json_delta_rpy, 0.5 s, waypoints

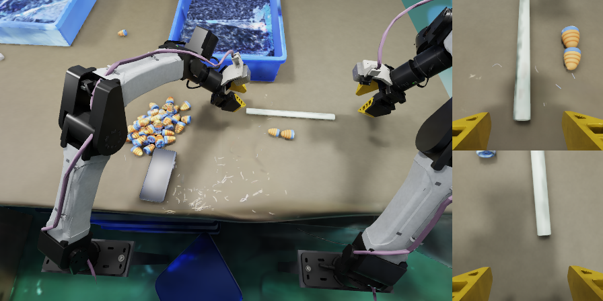R 417 -383 122, 5 45 -89, 99 -11 0, 58. L 453 -56 81, -3 -81 -59, -100 3 0, 53. Camera 3 -40 617, 45 4 -89, 5 -100 -2

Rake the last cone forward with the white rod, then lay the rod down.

{"right": {"position": {"x": -0.5, "y": -0.8, "z": -3.6}, "rotation": {"roll": 0.2, "pitch": 0.3, "yaw": 0.1}}, "left": {"position": {"x": 4.7, "y": -27.2, "z": -50.8}, "rotation": {"roll": -5.5, "pitch": 0.5, "yaw": -0.5}, "grip": 0.55}}
